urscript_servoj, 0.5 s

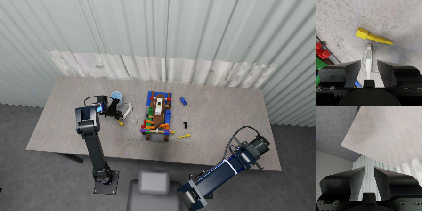R joints -56 52 50 -51 0 1, 141 -467 315, 32 -51 -80, 84 55 -2, 19. L joints 12 125 72 -24 23 32, 419 276 74, 25 -34 -91, 42 88 -22, 35. Camera -82 -27 1173, 47 2 -88, 4 -100 0
servoj([-0.9809, 0.9058, 0.8759, -0.8819, 0.0069, 0.0108]) # right
rq_move(197) # right
servoj([0.2139, 2.1757, 1.2641, -0.4114, 0.4070, 0.5561]) # left
rq_move(147) # left

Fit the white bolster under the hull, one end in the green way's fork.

rq_move(193) # right
servoj([0.1915, 2.2482, 1.2512, -0.3120, 0.4000, 0.5342]) # left
rq_move(145) # left
